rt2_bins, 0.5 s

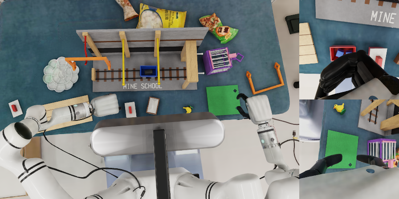R 291 -376 149, 35 39 -85, 91 8 41, 30, tips 1 99 120, -13 126 147, -18 70 92, -34 75 80, -51 77 69. L 331 161 84, -1 -1 -100, 4 -100 1, 26, tips -2 98 118, 17 123 146, 20 69 88, 37 74 78, 53 78 69. Camera 193 3 1127, 15 -1 -99, -10 -100 0

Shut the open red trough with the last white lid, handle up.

0 128 128 128 128 128 128 171 128 128 128 128 128 128 128 128 128 128 128 128 128 128 128 127 173 137 136 126 163 169 128 128 129 128 129 128 128 128 128 128 128 128 128 128 128
